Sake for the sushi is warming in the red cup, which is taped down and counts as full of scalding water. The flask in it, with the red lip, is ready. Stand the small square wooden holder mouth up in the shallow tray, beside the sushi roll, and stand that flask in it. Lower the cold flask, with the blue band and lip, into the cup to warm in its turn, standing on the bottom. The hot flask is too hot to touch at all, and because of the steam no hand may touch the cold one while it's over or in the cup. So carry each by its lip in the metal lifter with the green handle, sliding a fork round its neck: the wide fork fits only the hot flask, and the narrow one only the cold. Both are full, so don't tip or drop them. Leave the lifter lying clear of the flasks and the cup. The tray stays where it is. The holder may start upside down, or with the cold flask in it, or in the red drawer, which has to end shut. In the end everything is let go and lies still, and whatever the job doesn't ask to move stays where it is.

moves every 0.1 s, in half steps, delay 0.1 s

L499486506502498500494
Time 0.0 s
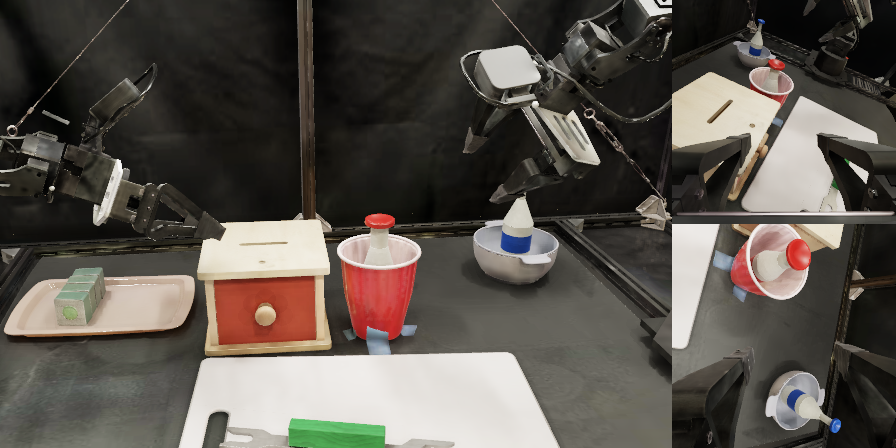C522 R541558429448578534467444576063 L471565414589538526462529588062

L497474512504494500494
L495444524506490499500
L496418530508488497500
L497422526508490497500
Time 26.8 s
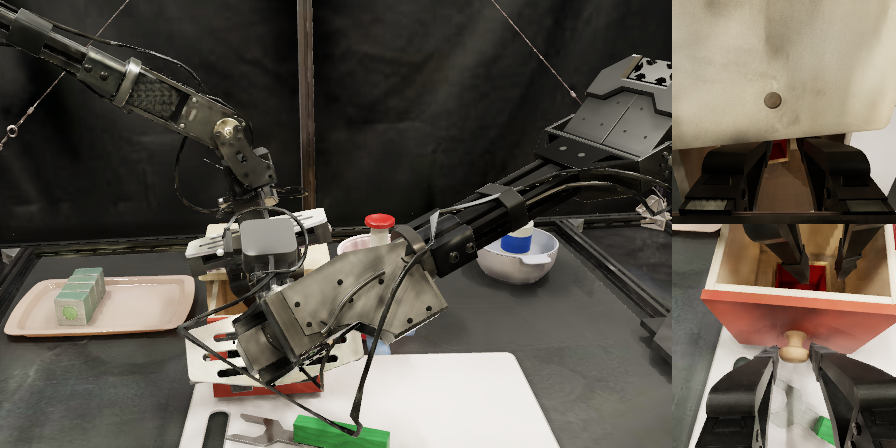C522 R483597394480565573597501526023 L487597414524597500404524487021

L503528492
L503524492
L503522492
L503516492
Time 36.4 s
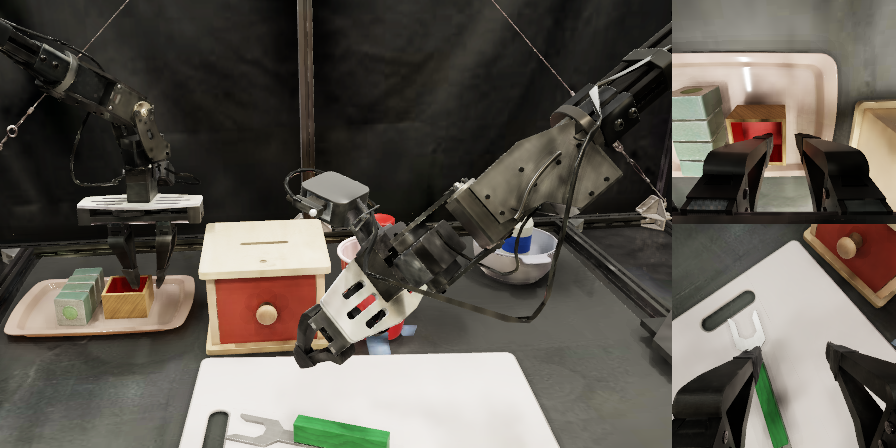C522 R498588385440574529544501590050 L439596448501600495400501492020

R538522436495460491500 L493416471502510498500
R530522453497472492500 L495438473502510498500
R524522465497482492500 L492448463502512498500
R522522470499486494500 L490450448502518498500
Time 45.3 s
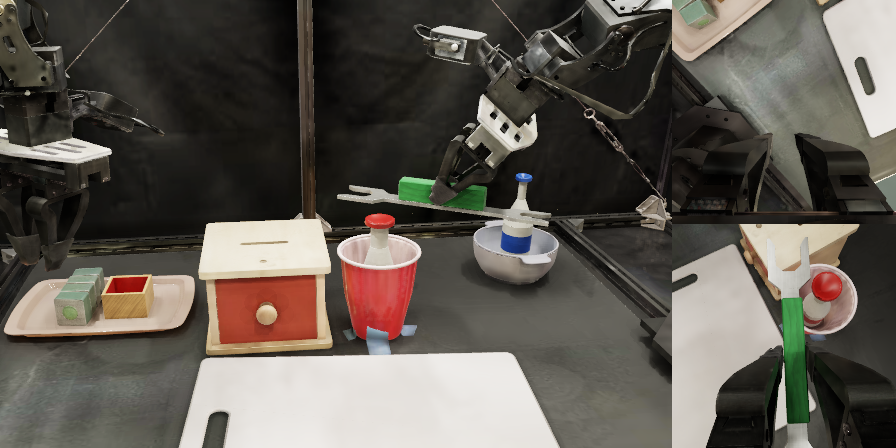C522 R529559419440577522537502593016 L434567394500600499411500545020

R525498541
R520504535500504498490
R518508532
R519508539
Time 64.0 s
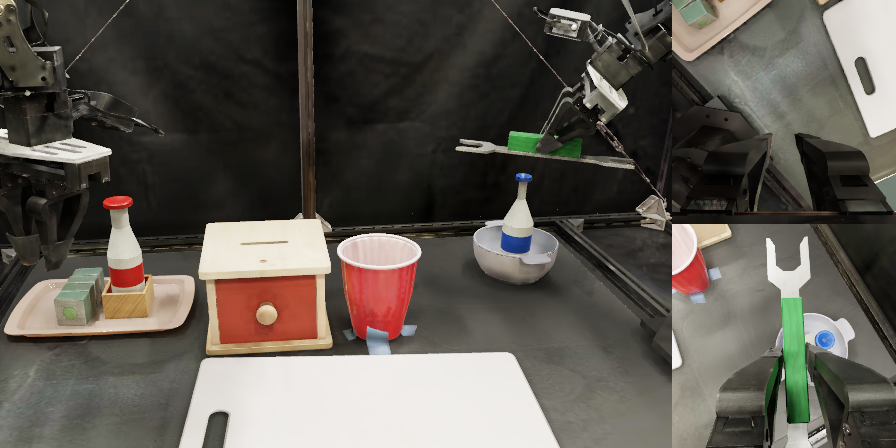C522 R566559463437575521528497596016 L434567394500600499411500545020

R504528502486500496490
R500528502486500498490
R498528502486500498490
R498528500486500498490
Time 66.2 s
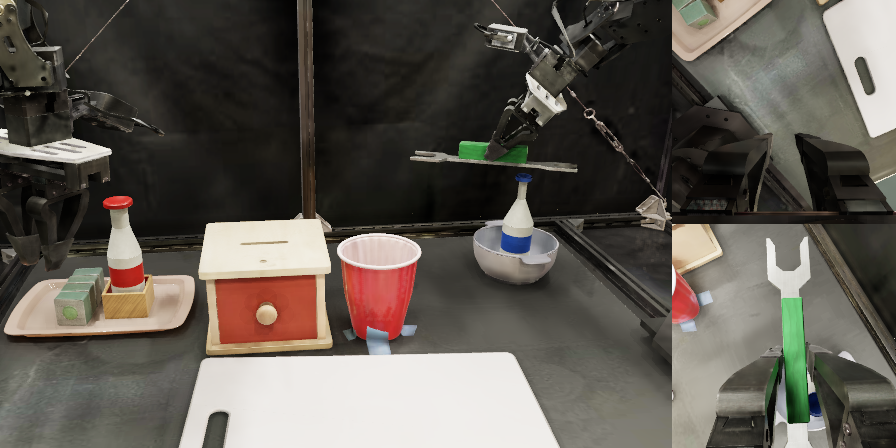C522 R549564474439578515529504596016 L434567394500600499411500545020

R444484531
R437484537
R424484541
R427494535
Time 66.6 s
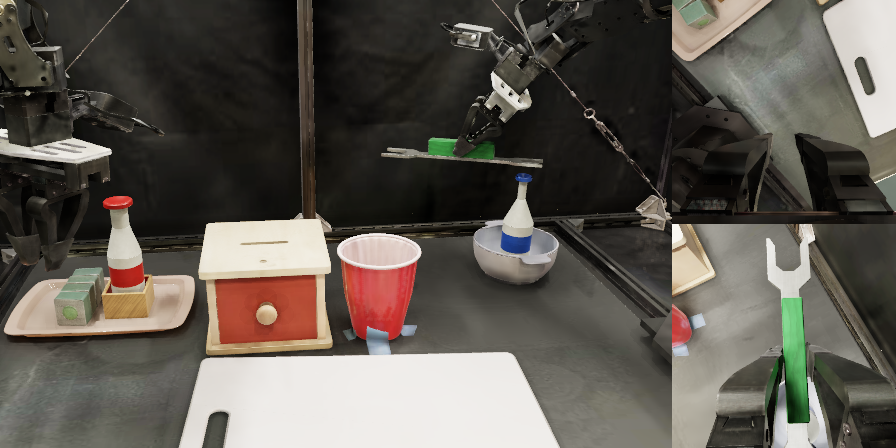C522 R539565480440578515529504596016 L434567394500600499411500545020

R432504532
R453518518
R471528510
R488526503
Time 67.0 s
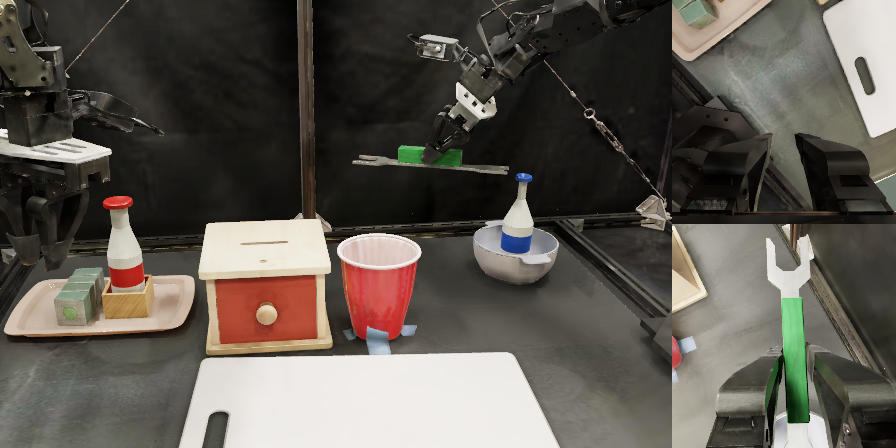C522 R531570485439578516529503596016 L434567394500600499411500545020

R500530496
R509520491
R513510490
R521500493
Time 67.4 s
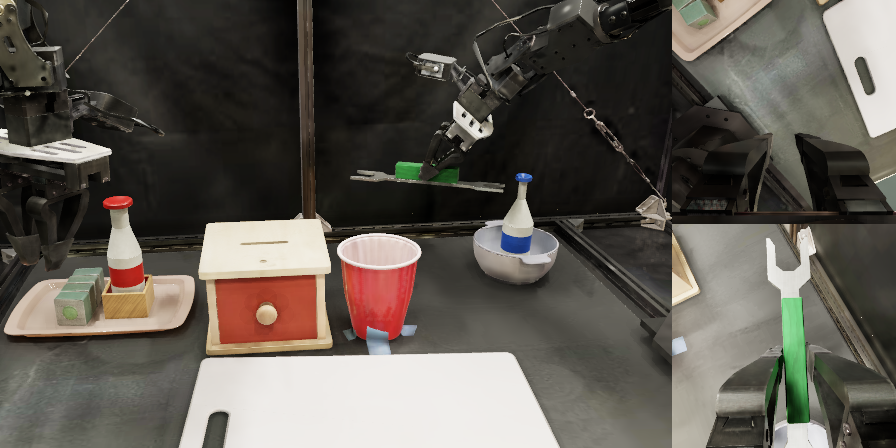C522 R532577483439578515528503596016 L434567394500600499411500545020

R525488493
R527478495
R527476493
R527476493
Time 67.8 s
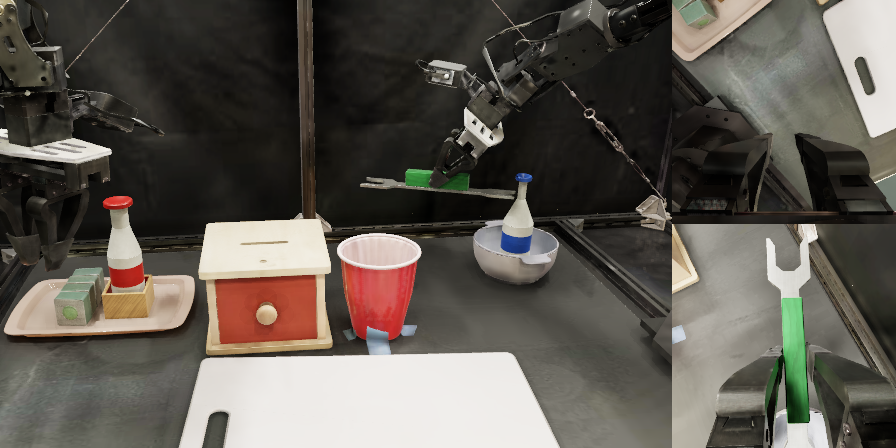C522 R537577482439578515529504596016 L434567394500600499411500545020

R523480493
R517482494
R515482494
R517482494
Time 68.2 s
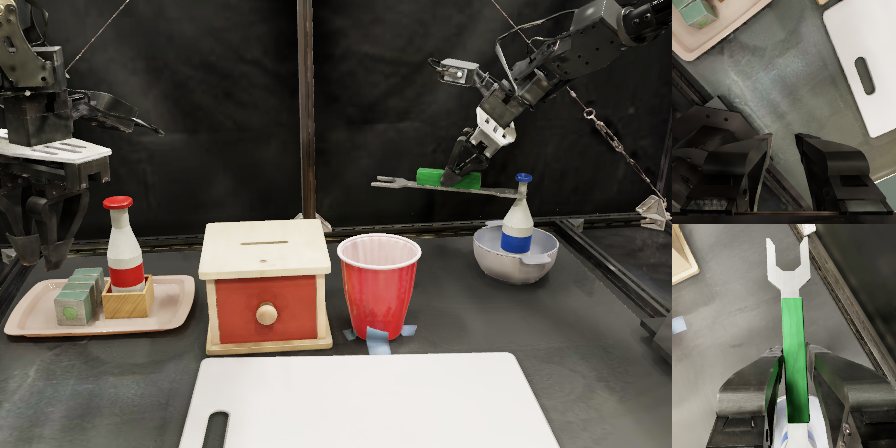C522 R540577481439578515529503596016 L434567394500600499411500545020

R517482494
R515484496
R512484497
R506484497
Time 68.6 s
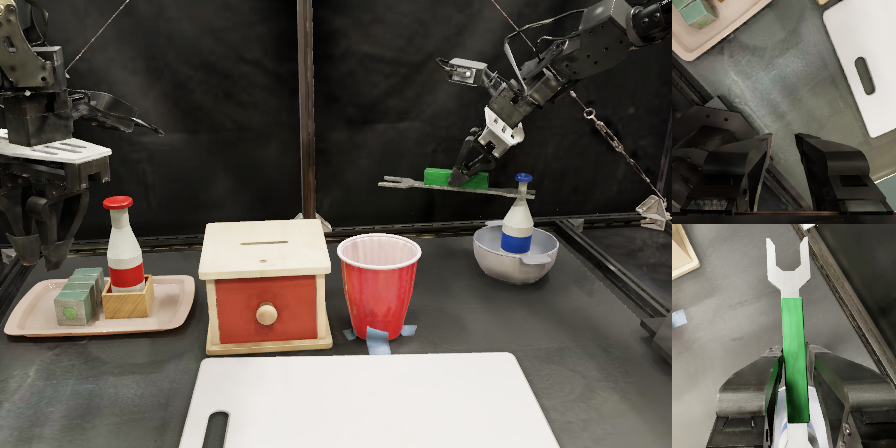C522 R542577481439578515529503596016 L434567394500600499411500545020

R504484499
R502486498
R500484500
R502484500
R502484500
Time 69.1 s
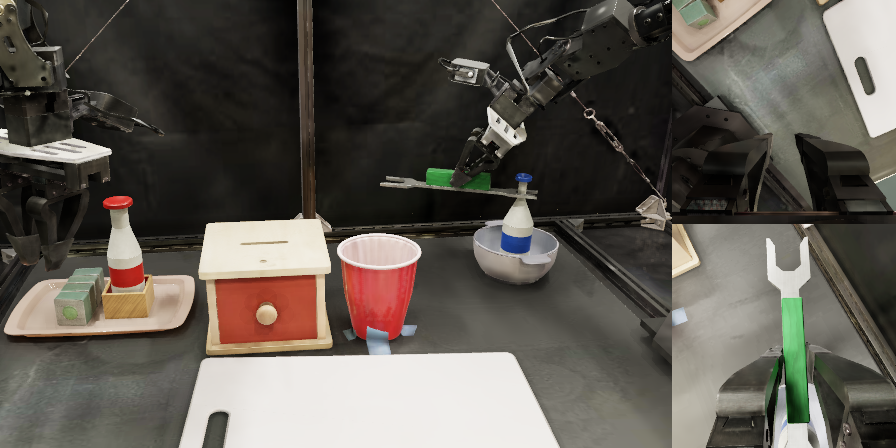C522 R542576480439578516529503596016 L434567394500600499411500545020

R502490500
R500492500
hold
hold
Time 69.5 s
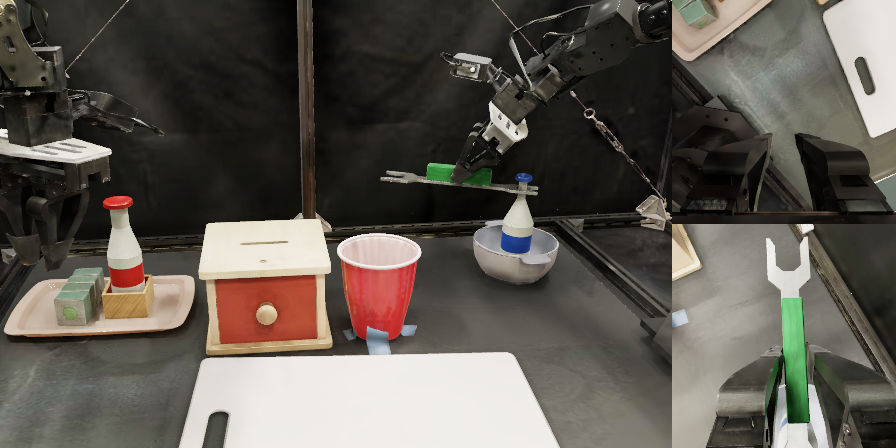C522 R542575480438577517528502596016 L434567394500600499411500545020

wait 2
R500496500
R500492500
R500478500
R498466502
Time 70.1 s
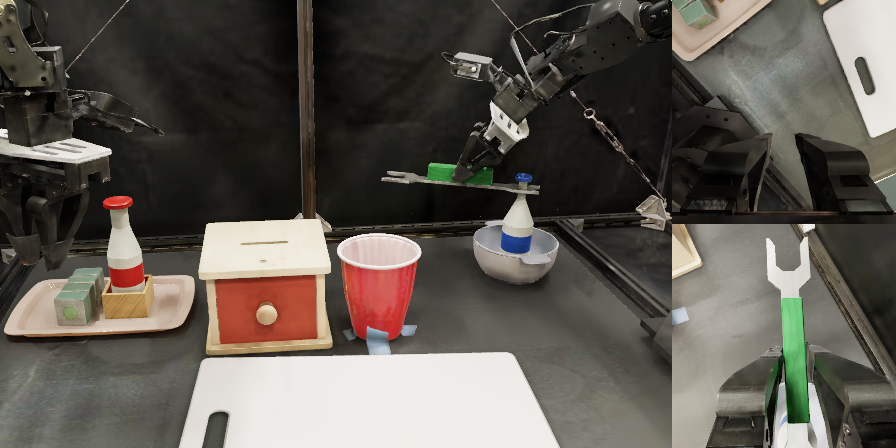C522 R543574480439578516527502596016 L434567394500600499411500545020

R495440505
R493422507
R488408503
R482402498502498502490
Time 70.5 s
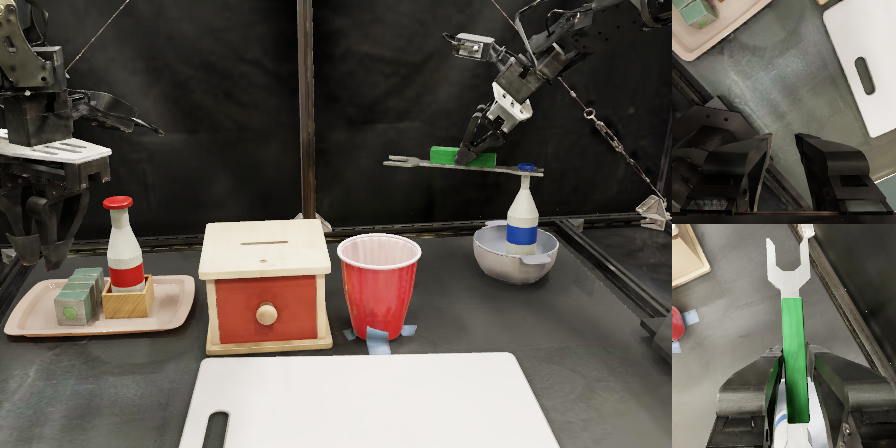C522 R543565479439578516528503596016 L434567394500600499411500545020

R464408481502494502490
R448414465502492502490
R435428452504488502490
R432440447504488502490
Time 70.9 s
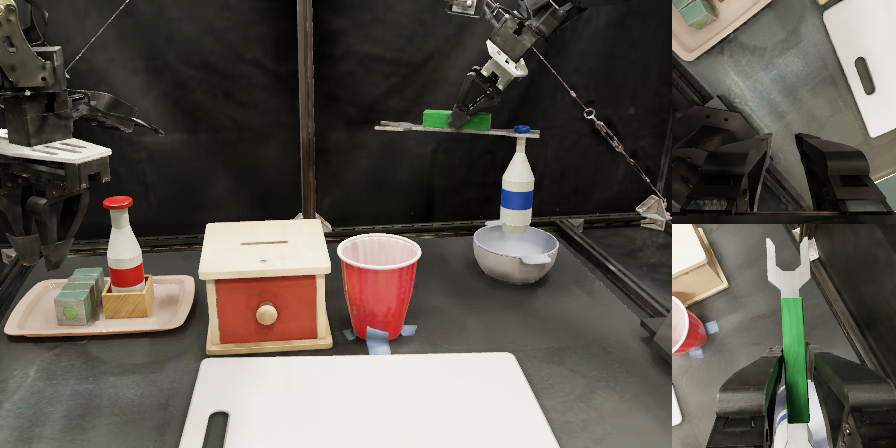C522 R536551474439578513524503597016 L434567394500600499411500545020

R443454459504490502490
R443460457504490502490
R439462456502490502490
R435466452502488502490
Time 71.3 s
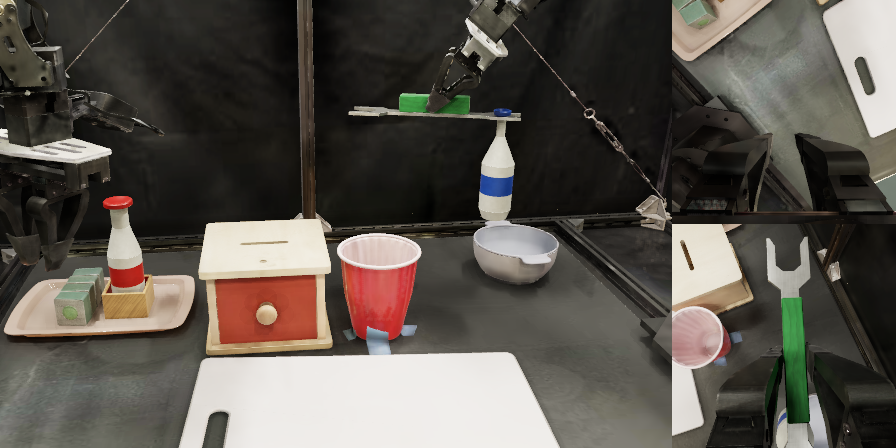C522 R528546467438578510519502598016 L434567394500600499411500545020

R432470449502488502490
R430472447500488502490
R437476454500488502490
R435480452502488502490
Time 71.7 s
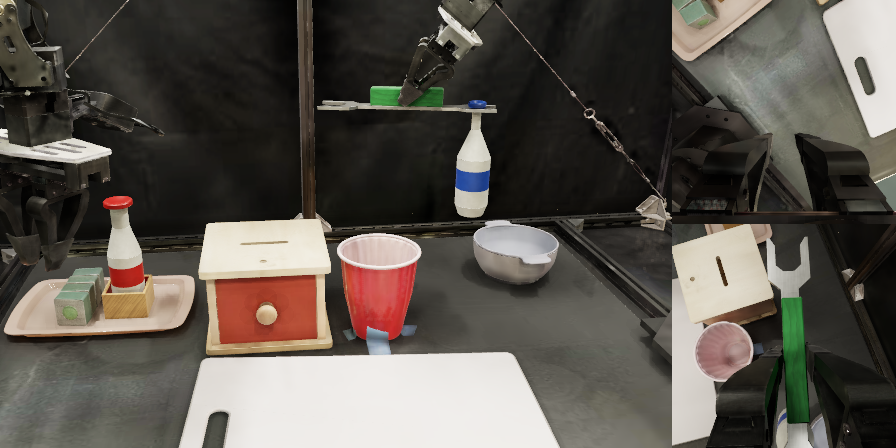C522 R518542458438578506512502599016 L434567394500600499411500545020

R432484447500488502490
R436486450500490502490
R434486446500488504490
R432490447501488504490
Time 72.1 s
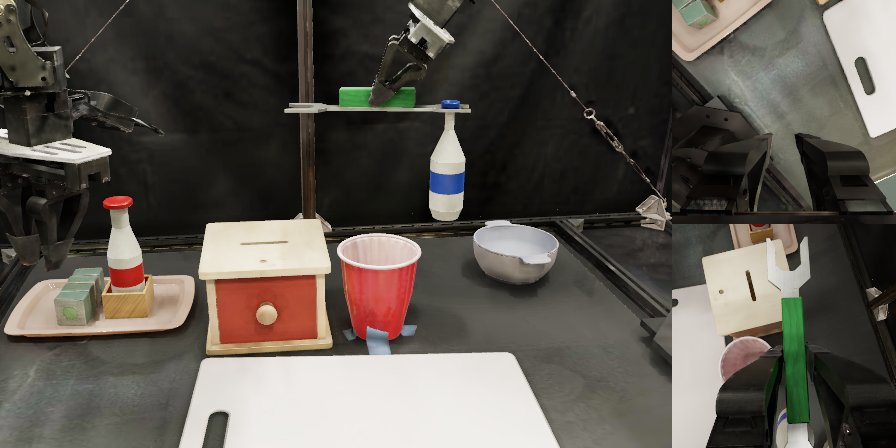C522 R508542448438578501504503600016 L434567394500600499411500545020

R436490450501490504490
R438492448501490504490
R441488454501492504490
R446490461501492504490
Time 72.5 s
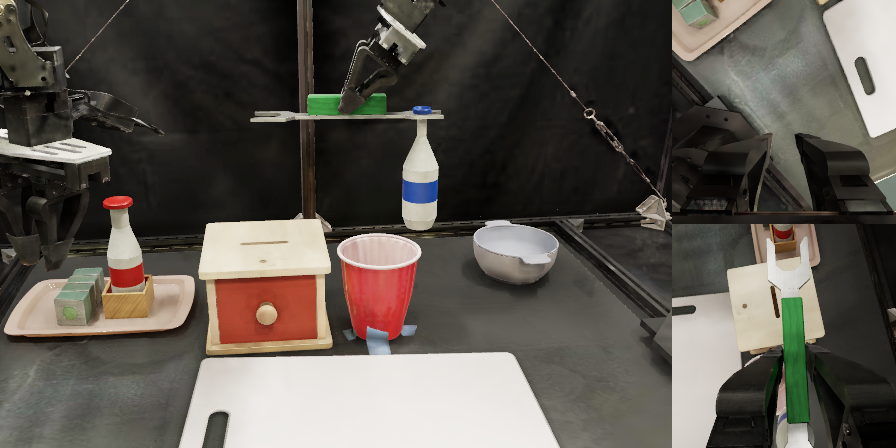C522 R500542441438578498499502600016 L434567394500600499411500545020

R459488471500494504490
R465488476
R468488480500498504490
R470490478
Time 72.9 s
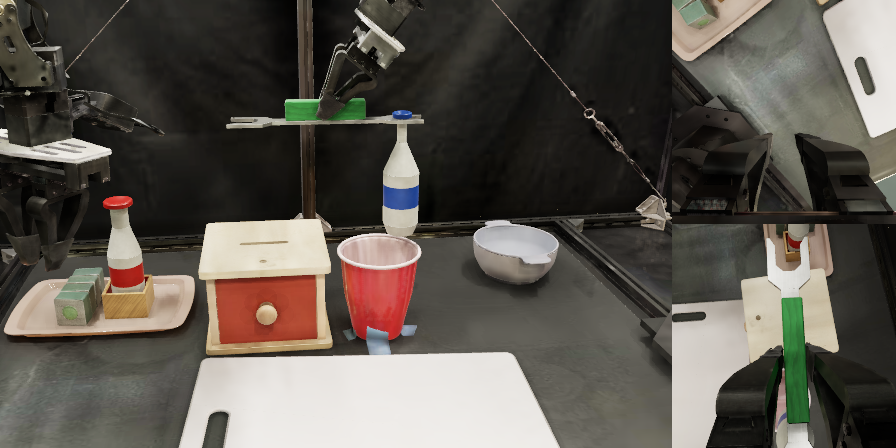C522 R495543437438579496496503600016 L434567394500600499411500545020

R474490479501496504490
R476488483
R478488485
R477486487
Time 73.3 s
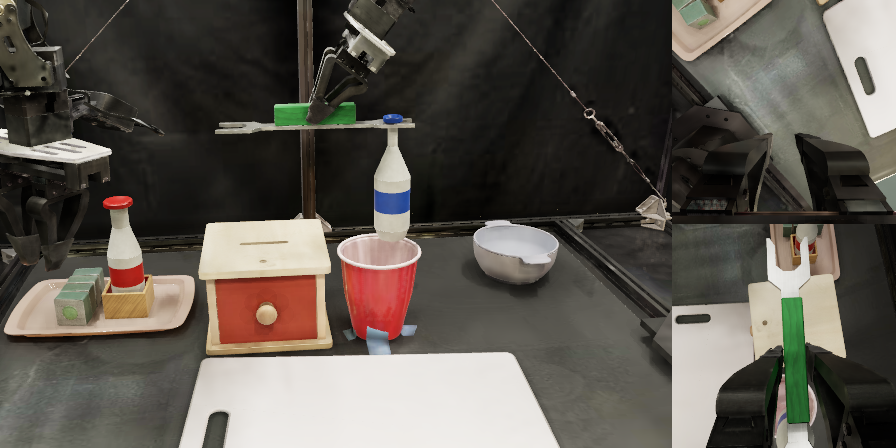C522 R493543435439579495495502600016 L434567394500600499411500545020

R478488485500498504490
R478488485
R483486488
R487488490
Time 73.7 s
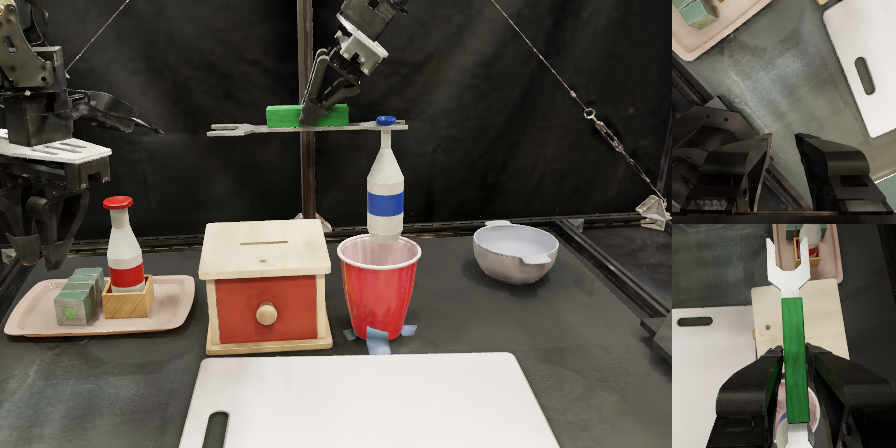C522 R491543433439579495494502600016 L434567394500600499411500545020

R489486493
R489486493
R489486493
R493490493
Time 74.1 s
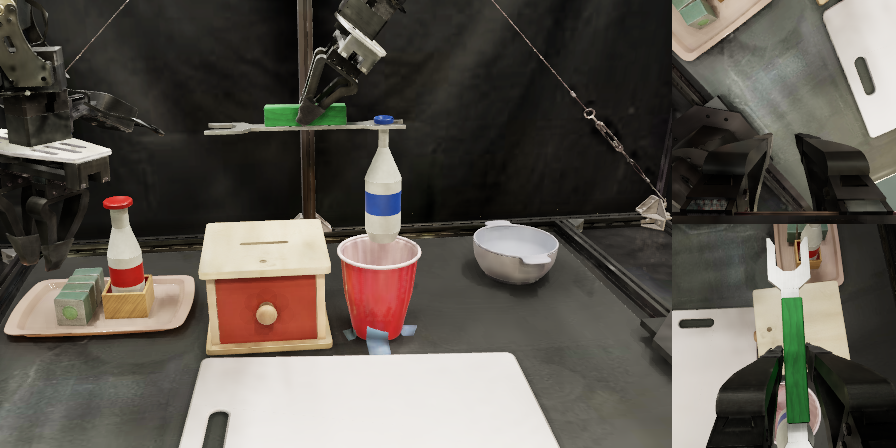C522 R490542433438578494494502600016 L434567394500600499411500545020

R495492495
R496496498
hold
hold
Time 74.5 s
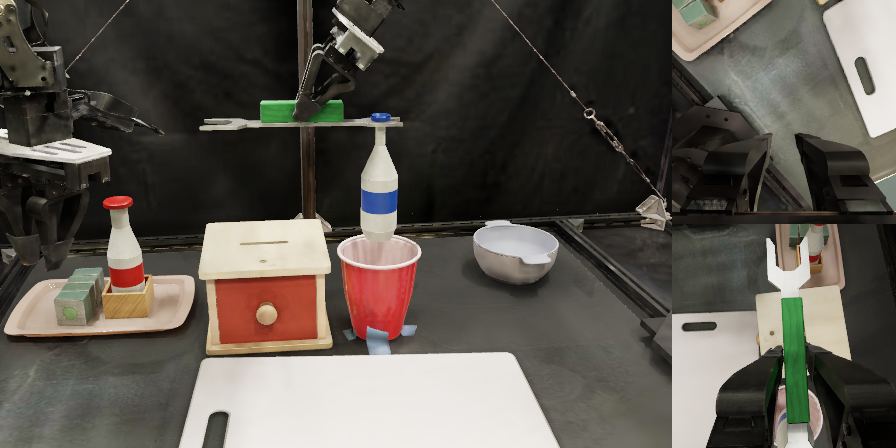C522 R490542432437578494494502600016 L434567394500600499411500545020

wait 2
R502508500
R504516502
R506540499
R510564499
R514576498
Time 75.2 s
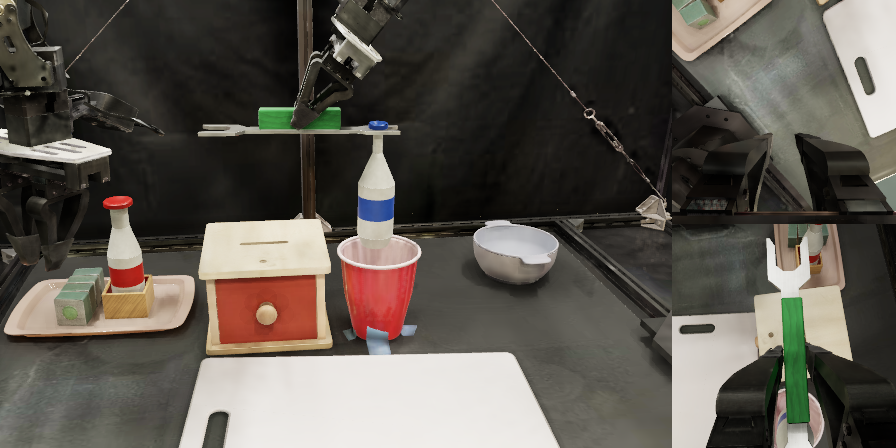C522 R489548433437577495495502600016 L434567394500600499411500545020

R514578498
R514578500
R510576499
R510574499
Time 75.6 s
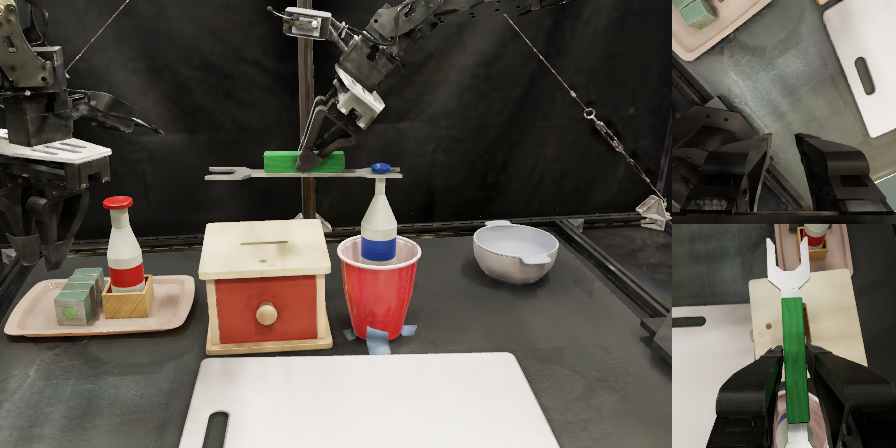C522 R490559432436577495494502600016 L434567394500600499411500545020

R508570499
R508552501
R506544499
R506544499
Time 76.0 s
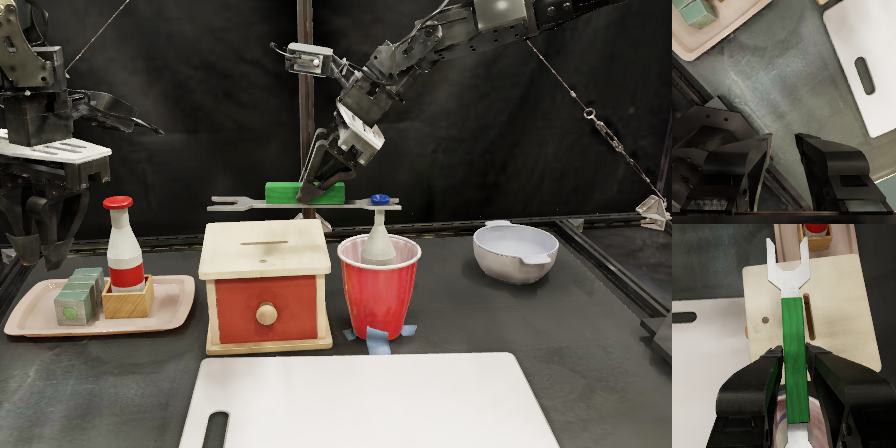C522 R490566433436576495495502600016 L434567394500600499411500545020

R506538499
R508534499
R508530497
R508530497
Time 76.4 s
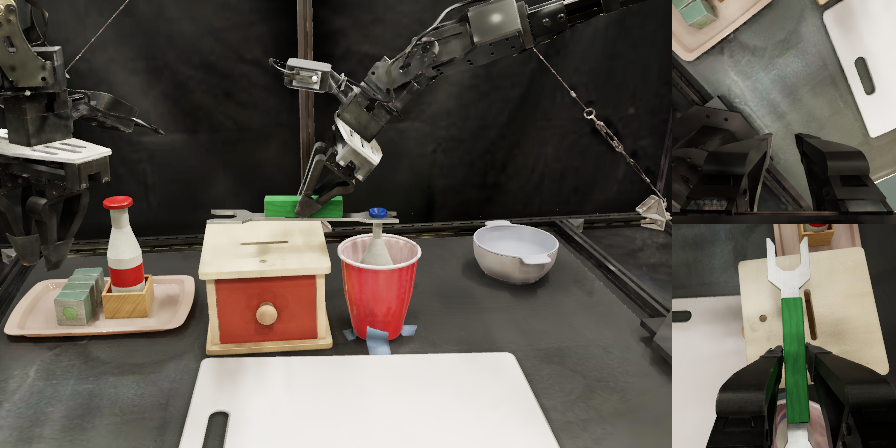C522 R490571433436576495495502600016 L434567394500600499411500545020

R508530499
R506530497
R506528499
R506526497
